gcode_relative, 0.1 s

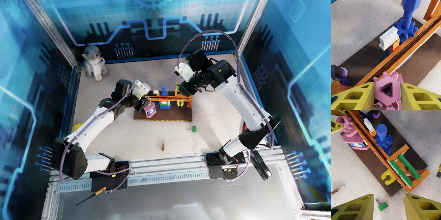R 272 -107 311, 37 35 -86, 71 -71 2, 28. L 307 84 193, 48 -58 -66, -77 -63 -1, 23. Camera -185 9 982, 46 -2 -89, -9 -100 -2

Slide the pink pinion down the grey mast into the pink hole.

T1 G91 G1 X0.0 Y0.0 Z0.0 A0.0 B0.0 C0.0 S28.6
T2 G91 G1 X0.2 Y0.0 Z-1.2 A0.0 B0.0 C0.0 S0.0
